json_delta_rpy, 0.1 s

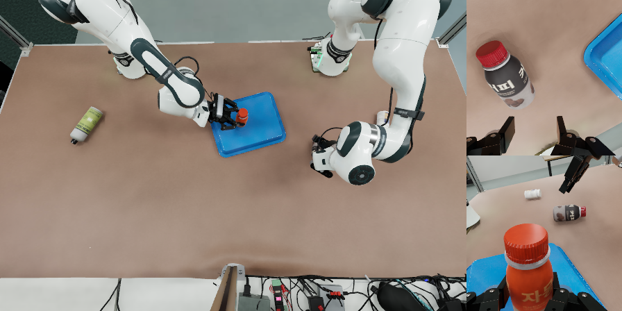R 375 51 140, -4 88 -48, 98 -6 -18, 50. L 480 384 129, -63 2 -78, -42 -85 32, 54. Camera 864 33 1038, -33 -2 -94, 0 100 -2

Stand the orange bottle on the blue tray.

{"right": {"position": {"x": 0.0, "y": 0.4, "z": 0.0}, "rotation": {"roll": 0.2, "pitch": 0.3, "yaw": 0.0}, "grip": 0.11}, "left": {"position": {"x": 2.1, "y": 3.8, "z": -4.8}, "rotation": {"roll": 0.9, "pitch": 0.9, "yaw": 1.2}}}
